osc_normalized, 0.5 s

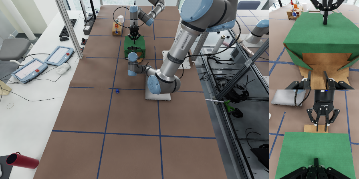R 428 -109 129, -3 34 -94, 100 7 0, 0. L 443 34 41, 5 -70 -71, -100 -7 0, 37. Camera 378 1109 1013, 2 -58 -82, -100 -4 -1

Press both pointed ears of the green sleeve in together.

[0.000, 0.000, 0.000, 0.000, 0.000, 0.000, 1.00, -0.047, -0.003, -0.021, 0.000, 0.000, 0.000, -0.75]
